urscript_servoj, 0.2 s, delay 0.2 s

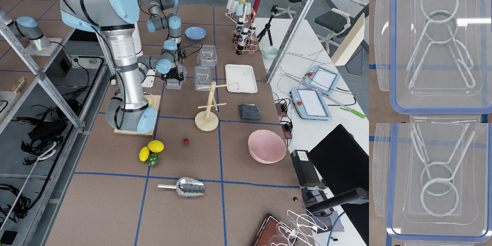R joints 19 -70 114 -88 102 -13, 276 -163 75, 1 5 -100, 100 -1 1, 87. L joints -17 -125 -105 -88 -101 11, 278 68 75, -1 -5 -100, -100 1 1, 87. Camera 396 -1134 1002, -2 57 -82, 100 5 1
servoj([0.3253, -1.2238, 1.9956, -1.5320, 1.7791, -0.2351]) # right
rq_move(0) # right
servoj([-0.2985, -2.1773, -1.8413, -1.5366, -1.7700, 0.1981]) # left
rq_move(0) # left

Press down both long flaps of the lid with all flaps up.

servoj([0.3039, -1.2398, 2.1099, -1.5964, 1.7605, -0.2146]) # right
rq_move(30) # right
servoj([-0.3495, -2.2072, -1.8918, -1.4729, -1.8227, 0.2264]) # left
rq_move(30) # left
